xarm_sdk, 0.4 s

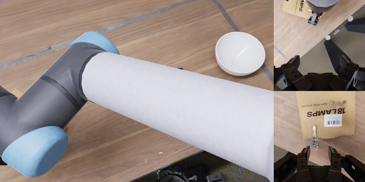R 422 158 150, 0 0 -100, 45 -89 0, 41. L 323 251 305, -4 0 -100, -66 -75 2, 85. Camera 149 15 802, 41 -18 -89, -40 -92 0
right.set_servo_cartesian([422.2, 157.5, 150.1, 179.9, 0.3, 26.6])
right.set_gripper_position(408)
left.set_servo_cartesian([323.4, 250.8, 305.2, 178.7, 1.8, -41.0])
left.set_gripper_position(849)

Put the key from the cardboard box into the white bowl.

right.set_servo_cartesian([418.4, 160.5, 145.7, 179.9, 0.2, 27.3])
right.set_gripper_position(412)
left.set_servo_cartesian([323.4, 250.9, 305.1, 178.7, 1.8, -41.0])
